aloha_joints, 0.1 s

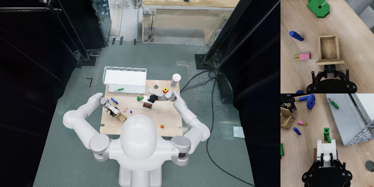R joints 38 39 -59 -78 23 19 45, 460 -66 131, 18 69 -70, 97 -25 1, 17. L joints -65 46 114 -63 -18 -31 -51, 329 245 37, -26 -45 -86, -85 53 -2, 15. Camera -17 -4 1415, 38 2 -92, 3 -100 -1
[-1.133, 0.804, 1.984, -1.093, -0.309, -0.547, -0.898, 0.21, 0.671, 0.681, -1.022, -1.368, 0.408, 0.340, 0.791, 0.24]

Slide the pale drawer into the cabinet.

[-1.170, 0.841, 1.982, -1.154, -0.319, -0.519, -0.925, 0.00, 0.670, 0.682, -1.025, -1.368, 0.407, 0.343, 0.793, 0.00]
